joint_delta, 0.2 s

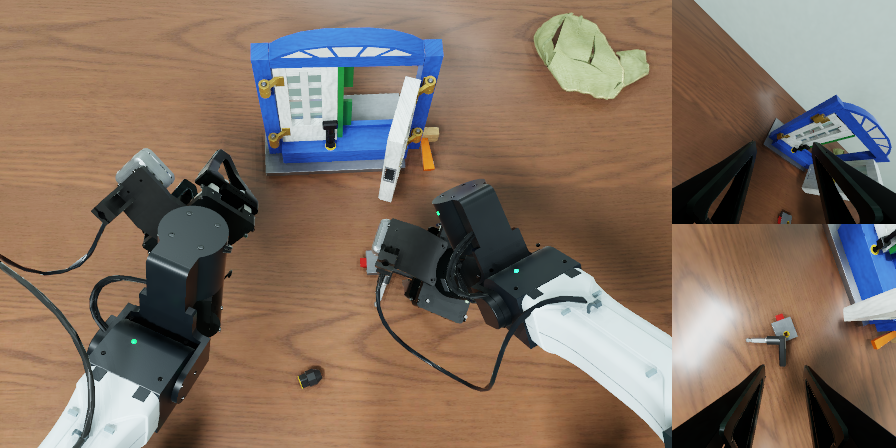R joints 29 87 42 -17 -10 -41, 279 -65 69, 31 37 -87, 92 -35 18, 38. L joints -25 60 31 4 -24 -54, 339 178 215, 92 5 -39, 30 -73 62, 56. Camera 34 36 901, 34 0 -94, 0 -100 0

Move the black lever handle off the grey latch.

R541520536472585524499 L505494490498500505499
